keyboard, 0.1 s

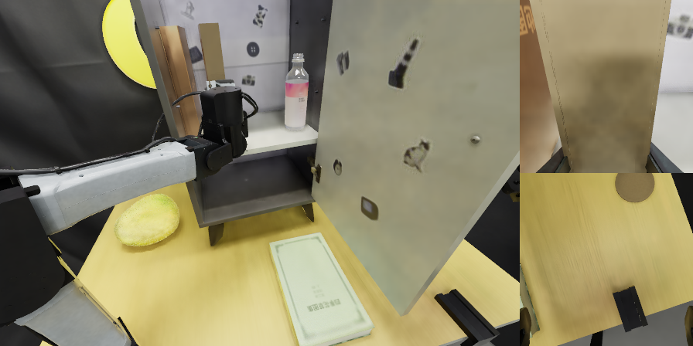R 403 267 297, 4 88 46, 100 1 -9, 98. L -109 183 549, -25 2 97, 97 1 25, 40. Camera 581, -3 56 83, 100 5 0

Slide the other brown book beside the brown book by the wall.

L> a2 s7 x40
